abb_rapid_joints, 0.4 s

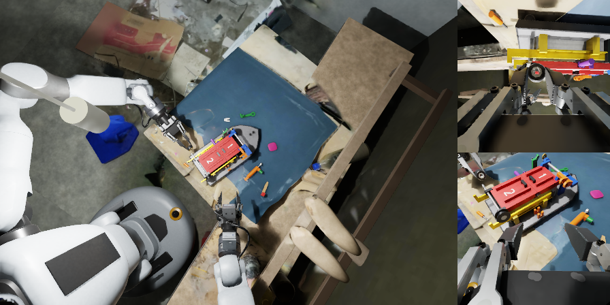R joints 42 42 -123 113 81 13 9, 443 -74 136, 46 63 -63, 81 -58 1, 59. L joints -2 -29 79 -74 126 30 -50, 420 193 77, 9 -89 -45, 100 9 2, 25. Camera 463 -40 1087, 8 11 -99, 81 -59 0
T_ROB_R: MoveAbsJ [42.0,42.3,-122.5,113.4,81.2,13.3,9.1], vmax, fine, tool0;
T_ROB_R: g_MoveTo 59.4;
T_ROB_L: MoveAbsJ [-2.4,-29.4,78.9,-74.2,125.7,30.3,-49.6], vmax, fine, tool0;
T_ROB_L: g_MoveTo 24.9;

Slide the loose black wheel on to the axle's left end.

T_ROB_R: g_MoveTo 59.8;
T_ROB_L: MoveAbsJ [-0.6,-30.7,75.0,-73.1,130.5,28.5,-52.7], vmax, fine, tool0;
T_ROB_L: g_MoveTo 0.0;
